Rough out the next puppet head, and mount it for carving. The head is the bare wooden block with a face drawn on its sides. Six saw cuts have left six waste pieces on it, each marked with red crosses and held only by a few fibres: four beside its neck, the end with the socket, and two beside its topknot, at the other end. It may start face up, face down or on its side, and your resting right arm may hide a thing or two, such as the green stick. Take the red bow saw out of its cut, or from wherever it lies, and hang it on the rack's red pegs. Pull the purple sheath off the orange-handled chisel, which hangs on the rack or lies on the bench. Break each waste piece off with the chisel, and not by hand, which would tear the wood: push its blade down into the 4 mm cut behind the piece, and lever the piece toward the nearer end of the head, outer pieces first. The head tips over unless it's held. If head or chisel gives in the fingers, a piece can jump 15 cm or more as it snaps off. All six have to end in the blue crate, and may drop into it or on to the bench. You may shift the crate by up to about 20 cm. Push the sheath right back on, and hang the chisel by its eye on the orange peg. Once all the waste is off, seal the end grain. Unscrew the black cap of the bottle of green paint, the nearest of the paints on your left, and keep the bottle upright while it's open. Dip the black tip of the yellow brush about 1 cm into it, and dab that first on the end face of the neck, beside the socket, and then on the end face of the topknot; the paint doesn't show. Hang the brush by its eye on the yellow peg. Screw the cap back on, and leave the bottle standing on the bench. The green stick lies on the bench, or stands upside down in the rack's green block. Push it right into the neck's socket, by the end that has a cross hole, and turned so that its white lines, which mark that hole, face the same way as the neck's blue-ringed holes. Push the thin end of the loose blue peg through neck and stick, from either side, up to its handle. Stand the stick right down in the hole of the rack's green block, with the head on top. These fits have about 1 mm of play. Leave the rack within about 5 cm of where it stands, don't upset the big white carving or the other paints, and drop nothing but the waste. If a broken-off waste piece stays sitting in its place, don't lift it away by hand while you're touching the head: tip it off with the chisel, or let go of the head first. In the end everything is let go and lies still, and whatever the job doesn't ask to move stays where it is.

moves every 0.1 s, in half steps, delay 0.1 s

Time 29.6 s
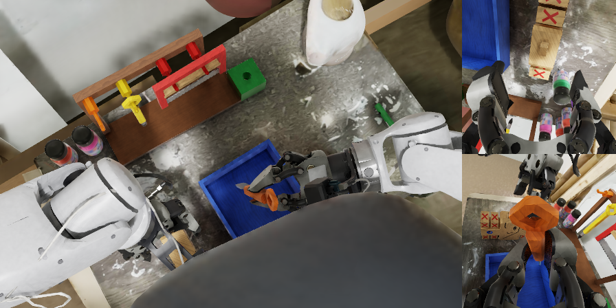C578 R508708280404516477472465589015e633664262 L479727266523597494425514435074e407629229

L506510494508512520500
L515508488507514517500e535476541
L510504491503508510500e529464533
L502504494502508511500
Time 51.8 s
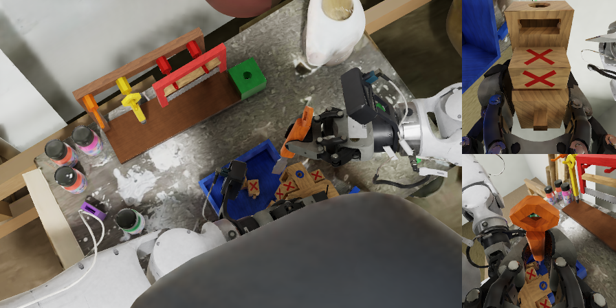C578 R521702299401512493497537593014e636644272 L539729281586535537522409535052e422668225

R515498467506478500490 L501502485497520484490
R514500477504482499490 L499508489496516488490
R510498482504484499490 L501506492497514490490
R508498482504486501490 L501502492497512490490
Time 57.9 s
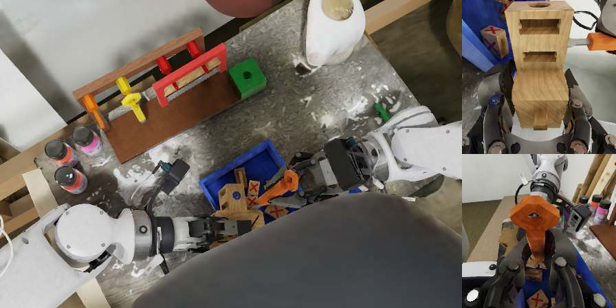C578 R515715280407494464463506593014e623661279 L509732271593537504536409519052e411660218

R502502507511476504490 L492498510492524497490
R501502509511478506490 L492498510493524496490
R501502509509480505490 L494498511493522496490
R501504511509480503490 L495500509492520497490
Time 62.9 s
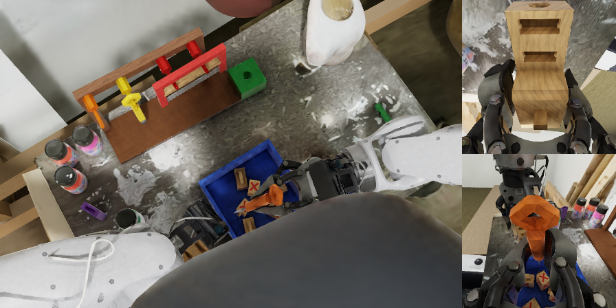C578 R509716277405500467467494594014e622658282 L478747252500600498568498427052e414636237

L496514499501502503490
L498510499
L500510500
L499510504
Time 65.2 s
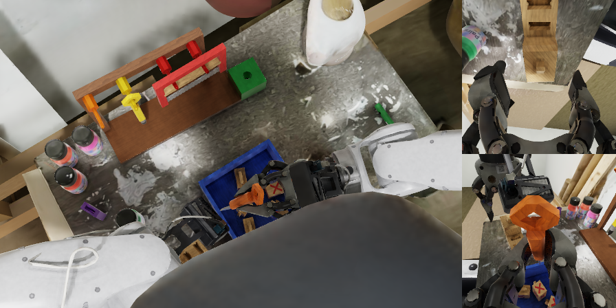C578 R502715278403504476476496597014e621659282 L477733253500600501567501426070e410628233

R431480491496518492490 L448498493519504487494
R431480491496518492490 L448502493519504487500
R429480493496520492490 L444506496522504486500
R429480491496518492490 L445508494519502487500
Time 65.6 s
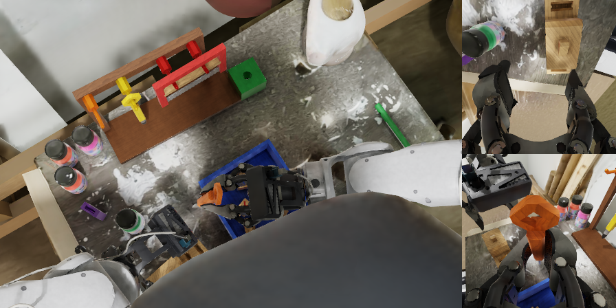C578 R488712279401511491491499600014e617662284 L467733253510598517564506423063e400626216

R430482489496518492490 L446510492519502487500
R427482490496520492490 L447512495522504486500e478504391
R431482487496518492490 L448512493519502487500
R428484488496518492490e441544499 L448518493519500487500
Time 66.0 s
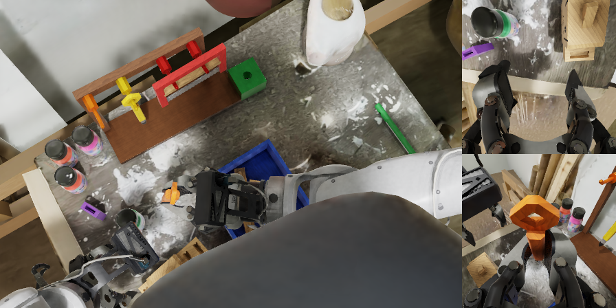C578 R474710279402518507507500600014e608668285 L457734253522593531561512422063e394625195

R425488491496518492490e430548495 L449522495522502486500
R429490491496518494490 L450524491519502487500
R430498493496518492490 L453524490518502489500
R426504494497520490490 L454526493519502487500
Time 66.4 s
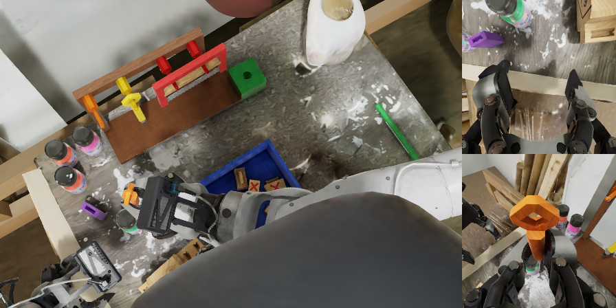C578 R460709279406525521522501597014e595676285 L448738253532584544560518422063e394626182

R432504496496518492490 L458524492517502489500
R434506495496516492490 L473516491506500496500
R441512499498516493490 L489508494
R446508496499514496490e436526472
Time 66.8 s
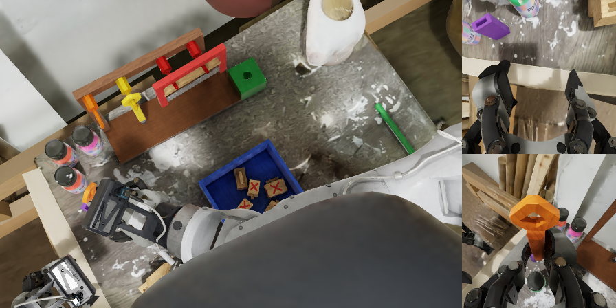C578 R448711280412532534537501593014e579681283 L442741252538577551560521423063e394627178

R458508498498512495490e450524468
R477508494497506497490
R487512495499502497490
R494520500
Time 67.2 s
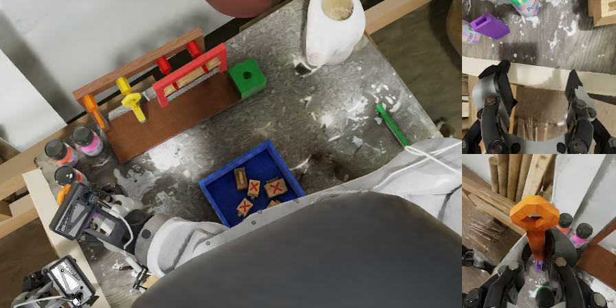C578 R441713280415534540543500590014e569685279 L442741252537578551560521423063e394627178

R494522500499502497490e496520473
R494518498e500522470
R497516497496504499490
R496516499
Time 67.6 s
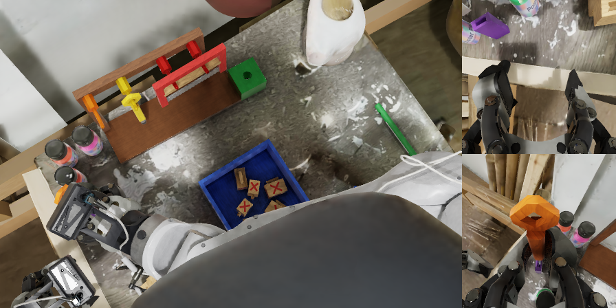C578 R439716280416535541544500590014e569687275 L442741252537578551560521423063e394627178

R496510499
R499510497
R499510497e506516477
R501508498e505514479
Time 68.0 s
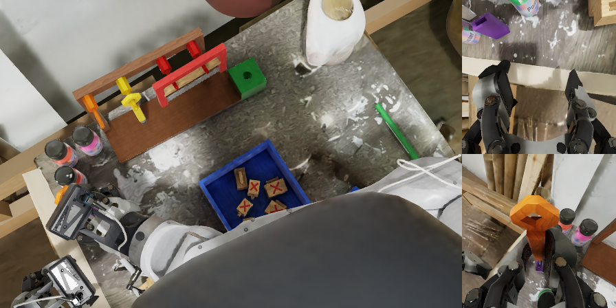C578 R439718280416535542545500589014e568688274 L442741252537578551560521423063e394627178

R503508499
hold
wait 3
R501508498501504498490
R503514499501510498490
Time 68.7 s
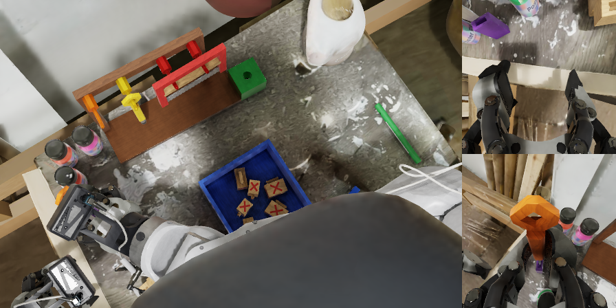C578 R439719280417536543546500589014e568690271 L442741252537578551560521423063e394627178

R500516494501506498490
R498514493e501516473
R499516497e506518470
R503526499
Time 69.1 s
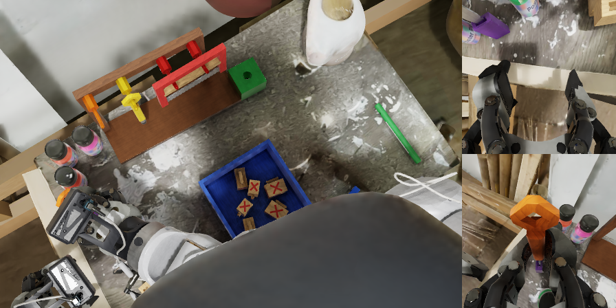C578 R439722280418536545548499588014e568692268 L442741252537578551560521423063e394627178

R501532498
R500534500
R500528500
R503526499e502510475
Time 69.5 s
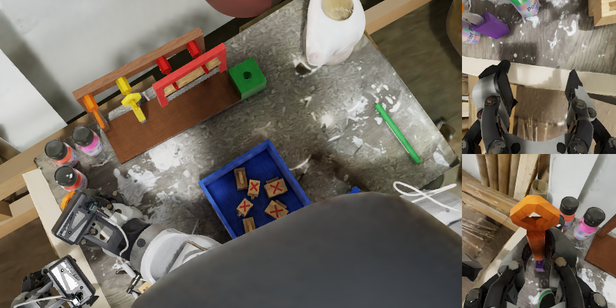C578 R439727280418536546549499587014e568694264 L442741252537578551560521423063e394627178

R503524499e502512475
R503524499
R503520499
R503516499
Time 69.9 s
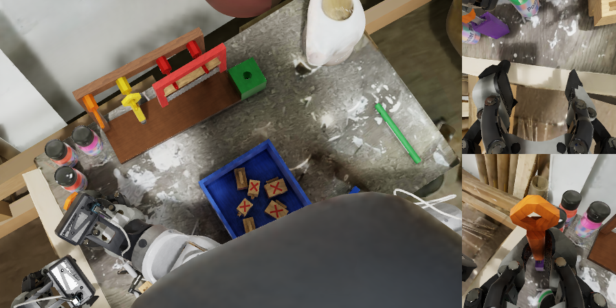C578 R439731280419536546549499587014e568695261 L442741252537578551560521423063e394627178

R503516499
R500516500
R502516501
R502510501
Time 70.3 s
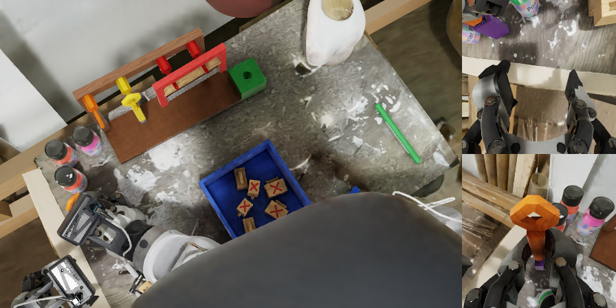C578 R439733280419536546549499587014e568696260 L442741252537578551560521423063e394627178

R503508499
R503508499
R503508499
R503508499
R503508499
R503508499
R503508499
R504508499
R504508499
R504508499
R504508499
R504508499
R506482502498502499490
R508458507
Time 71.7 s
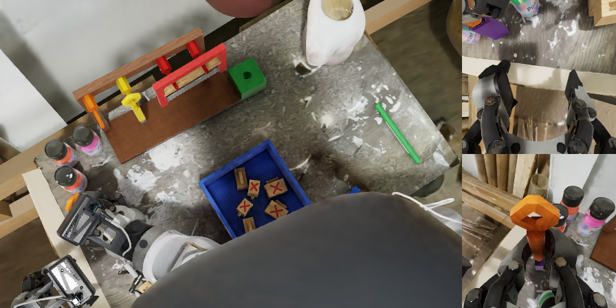C578 R439733280419536546549500587014e568696260 L442741252537578551560521423063e394627178

R519450532502510501490
R528452554503518503490
R529464552501518503490e515504493
R527470551503518503490e514508484
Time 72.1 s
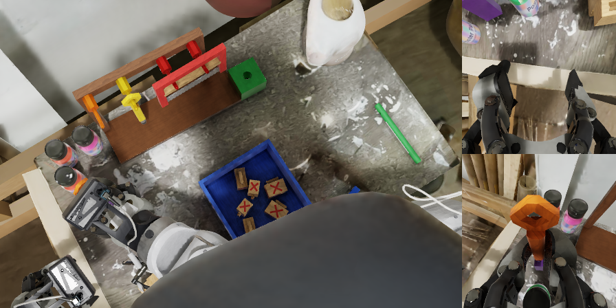C578 R444727286424538552556500583014e571695262 L442741252537578551560521423063e394627178

R528478548501518504490
R526482543499516502490
R519482536501512503490
R509482522503506503490e503508478
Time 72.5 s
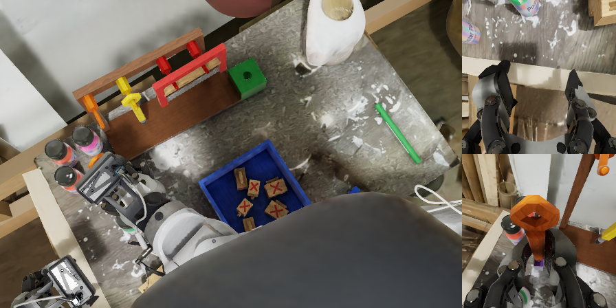C578 R450725295430538561565500576014e573696260 L442741252537578551560521423063e394627178

R510484520501506503490e503510472
R509488516499508502490
R507484517501506503490
R504484514501504503490
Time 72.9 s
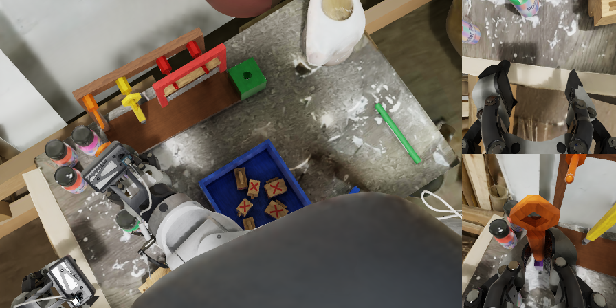C578 R452724299433537564569500573014e574697256 L442741252537578551560521423063e394627178

R506486515501506503490e498508476
R506486515501506503490e498510470
R504488512
R502486511501504503490
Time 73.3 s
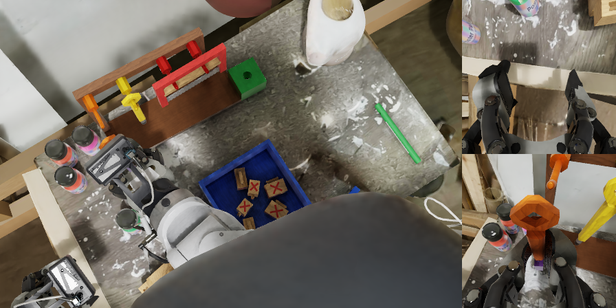C578 R454723302435537566571500570014e574698253 L442741252537578551560521423063e394627178

R501488509
R499488504e498504489
R497490503e498504489
R497490501
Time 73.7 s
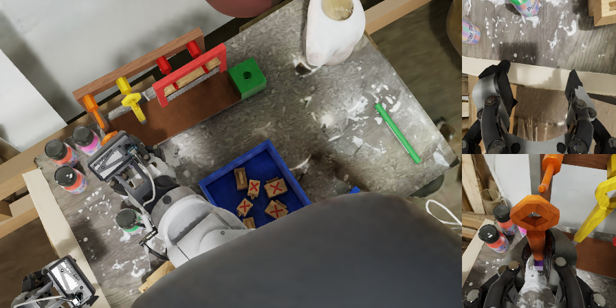C578 R454723303436537567572499569014e574699252 L442741252537578551560521423063e394627178

R497490501
R497488503
R497488503
R497488503
R497488503
R497488503
R497490501
R497492501
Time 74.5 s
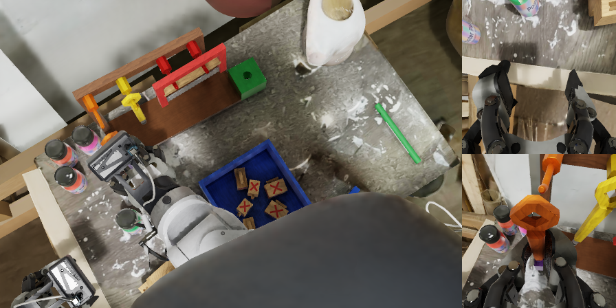C578 R454722303436537567572500569014e574699251 L442741252537578551560521423063e394627178

R497494501
R499496502
R499496502
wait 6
R495500509500502500490
R490502516500506500490
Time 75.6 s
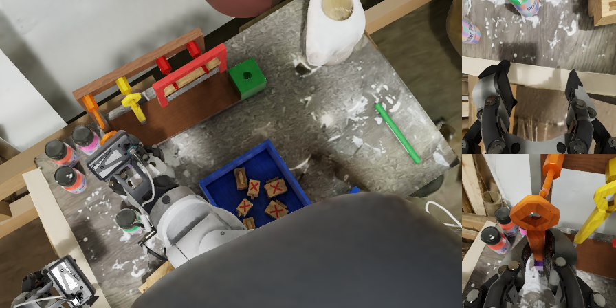C578 R454722303436536567572500569014e573699251 L442741252537578551560521423063e394627178

R489502520500508500490
R489504520500506500490e474502478
R489506520500506500490e473502474
R491514514496508501490
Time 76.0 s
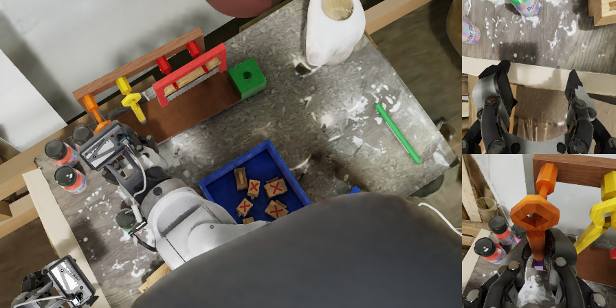C578 R452721307439535571575499566014e569699250 L442741252537578551560521423063e394627178

R492514512498506499490
R492510510498506499490
R492504512
R492500512500504500490e479500480
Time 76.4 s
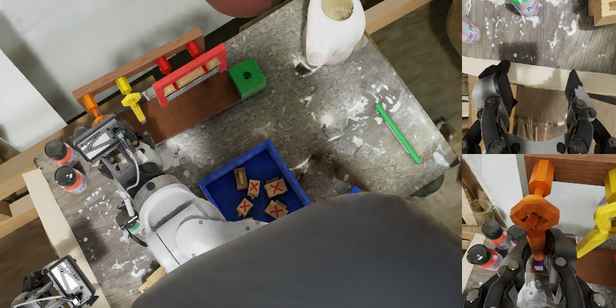C578 R450723310442536573578500563014e565699248 L442741252537578551560521423063e394627178

R496502507e483502475
R498512499
R498514499497502501490
R498510499
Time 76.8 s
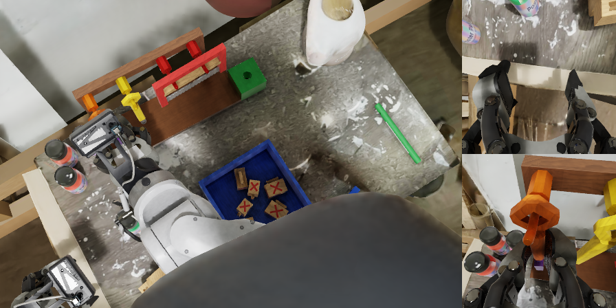C578 R449723312443535574579500561014e562699246 L442741252537578551560521423063e394627178

R499508496
R501506496
R501506498
R501504498
R501504498
R501504498
R501504498
R501504498
R501504498
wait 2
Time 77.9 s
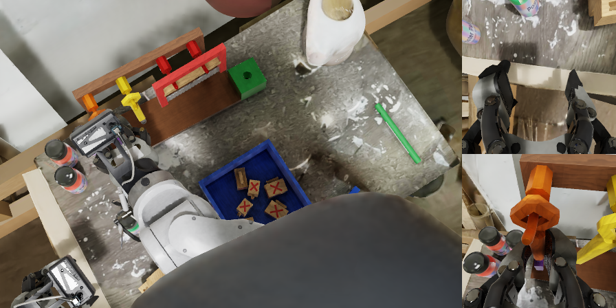C578 R449724312443536574579500561014e562699245 L442741252537578551560521423063e394627178

hold
hold
R500500500500500500523 L505496510508498490500
R500500500500500500523 L510494520515496480500
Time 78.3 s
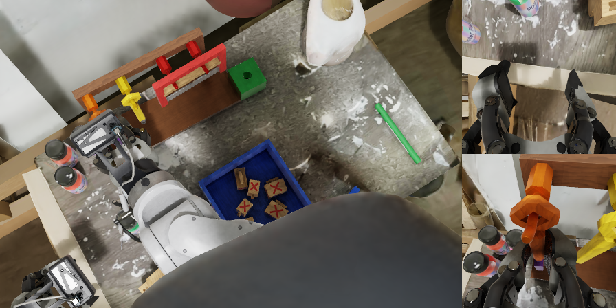C578 R449724312443536574579500561016e562699245 L443741252539576552561521424063e394628179

R515500474500492500518 L507496522517494476500
R529500446500484500500 L508496520517494476500
R531504445491482489518 L508498520516494478500
R527504457484482480518 L510498520516494478500
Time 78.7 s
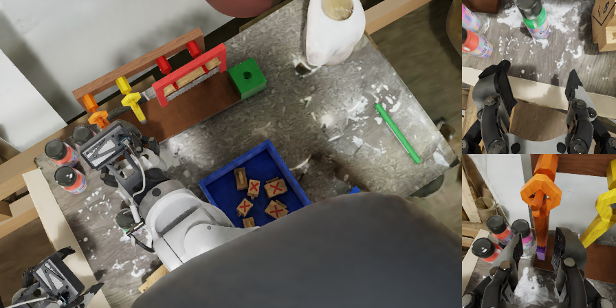C578 R453725306439538570575501566040e567700244 L445739258548561563568520429063e394631183

R514488477482486477511e504496525 L511496523517494476500
R508486490482490473500e481492530 L510498520517494476500
R502482494479494474500 L507502511508498488500
R501478496479494474500 L503506499
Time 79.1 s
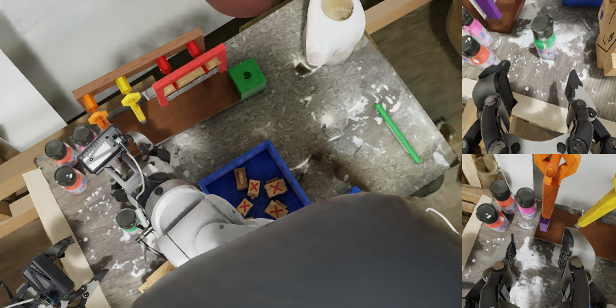C578 R457726299443560556569498572054e569699249 L447737262554545571574516434063e394636188

R502480494479492474500
R502482494479492474500
R501488490479492474500
R500490487479492474500
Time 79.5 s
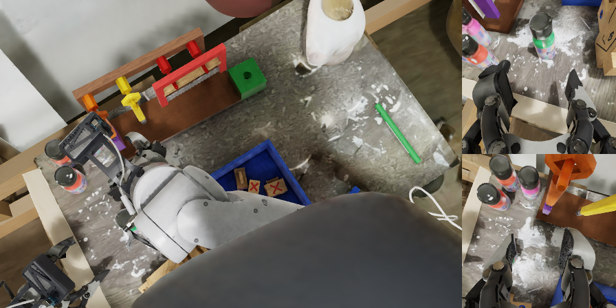C578 R458724296455579541564497577054e561695258 L447738262554545571574516434063e394637189

R498494480480492472500
R499498478480492472500
R508502488486490468500
R513506494488492466500e456390593
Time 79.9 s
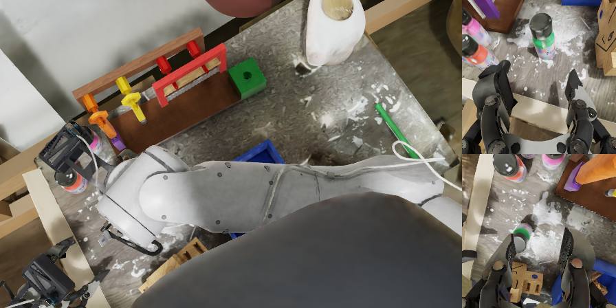C578 R458725287469593521559501581054e553682275 L447738262554545571574516434063e394637189

R503508478488494473500
R496510473491494478500
R496512467489494482500
R498506482495496490500
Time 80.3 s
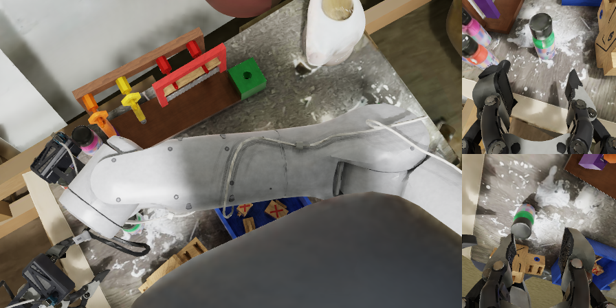C578 R459728281487599509555500583054e545668285 L447738262554545571574516434063e394637189

R499506485496498492500
R502508482495498490500e479472506
R501506484495496490500e477468505
R498502495500496494500
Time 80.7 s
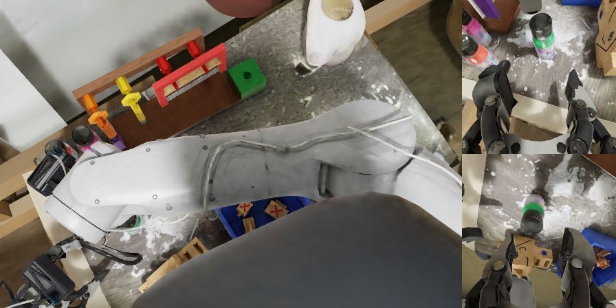C578 R459729277493600503554501584054e540664285 L447738262554545571574516434063e394637189

R498504495499498496500
R499506489496498494500
R501506490496498494500e484474503
R502506488496498494500e483468507
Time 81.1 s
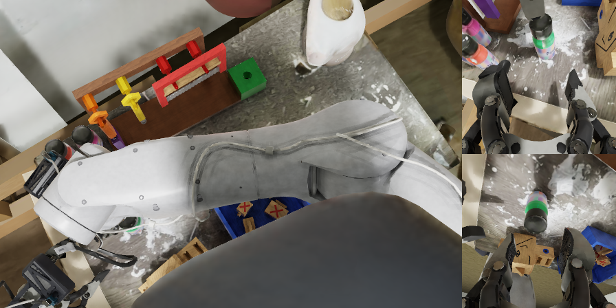C578 R459730274497600500553501585054e538661285 L447738262554545571574516434063e394637189

R501500504
R500500506
hold
hold
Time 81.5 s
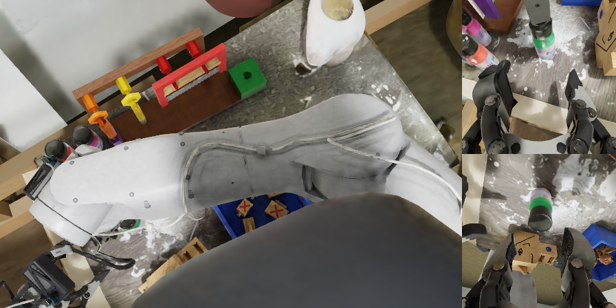C578 R459731273499600499552501585054e536658285 L447738262554545571574516434063e394637189

hold
R501516503
R501534503
R503544499
R503544497e494504494
R503532497e492494497
